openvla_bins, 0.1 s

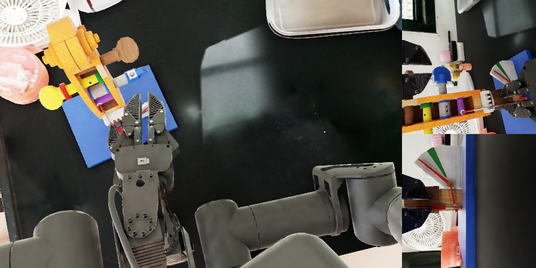R -160 -4 864, -42 -81 42, -90 43 -7, 13. L -87 -47 701, -9 -74 67, -100 8 -5, 14. Camera 928, 0 -18 -98

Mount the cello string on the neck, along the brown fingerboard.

131 133 125 128 127 128 31 121 138 132 119 130 127 60
